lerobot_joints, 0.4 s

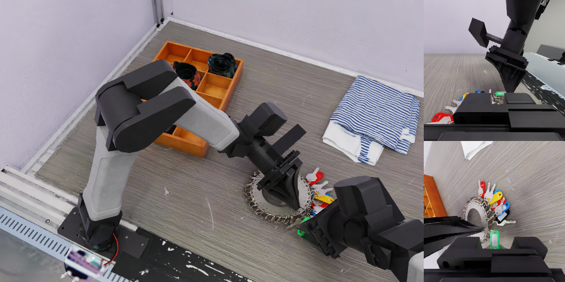R joints 45 66 34 -26 3 74, 169 -92 55, 41 33 -85, -39 -78 -49, 18. L joints -38 114 58 14 70 34, 224 -61 46, -38 -90 -24, -93 35 13, 1. Camera -126 -3 719, 53 22 -82, 40 -92 1
{"right_j1.pos": 44.7, "right_j2.pos": 66.0, "right_j3.pos": 33.9, "right_j4.pos": -26.2, "right_j5.pos": 3.0, "right_j6.pos": 73.6, "right_grip.pos": 24, "left_j1.pos": -37.9, "left_j2.pos": 114.0, "left_j3.pos": 57.5, "left_j4.pos": 13.5, "left_j5.pos": 69.5, "left_j6.pos": 33.7, "left_grip.pos": 2}

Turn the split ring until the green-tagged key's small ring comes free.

{"right_j1.pos": 47.2, "right_j2.pos": 70.1, "right_j3.pos": 35.8, "right_j4.pos": -32.0, "right_j5.pos": 7.6, "right_j6.pos": 74.6, "right_grip.pos": 0, "left_j1.pos": -37.5, "left_j2.pos": 110.4, "left_j3.pos": 59.3, "left_j4.pos": 12.1, "left_j5.pos": 70.3, "left_j6.pos": 33.8, "left_grip.pos": 0}
